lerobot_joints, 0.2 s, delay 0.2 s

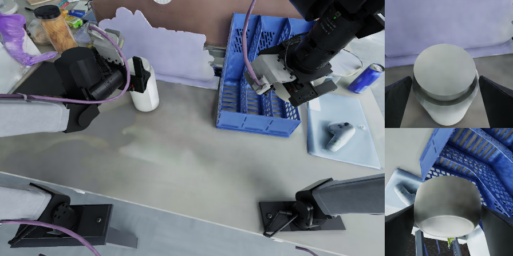R joints 23 78 92 -91 2 -91, 243 -252 254, 23 5 -97, 89 40 23, 83. L joints -22 80 33 40 0 0, 393 152 170, 92 -37 -12, -37 -93 0, 87. Camera -85 -5 555, 56 -3 -83, -3 -100 2
{"right_j1.pos": 23.0, "right_j2.pos": 78.5, "right_j3.pos": 92.3, "right_j4.pos": -90.5, "right_j5.pos": 2.4, "right_j6.pos": -91.0, "right_grip.pos": 95, "left_j1.pos": -22.0, "left_j2.pos": 79.8, "left_j3.pos": 33.2, "left_j4.pos": 39.6, "left_j5.pos": -0.4, "left_j6.pos": 0.1, "left_grip.pos": 100}

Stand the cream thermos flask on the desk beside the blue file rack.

{"right_j1.pos": 22.5, "right_j2.pos": 78.7, "right_j3.pos": 92.2, "right_j4.pos": -90.8, "right_j5.pos": 1.7, "right_j6.pos": -90.9, "right_grip.pos": 48, "left_j1.pos": -22.0, "left_j2.pos": 77.9, "left_j3.pos": 33.5, "left_j4.pos": 38.6, "left_j5.pos": -0.3, "left_j6.pos": 0.2, "left_grip.pos": 100}
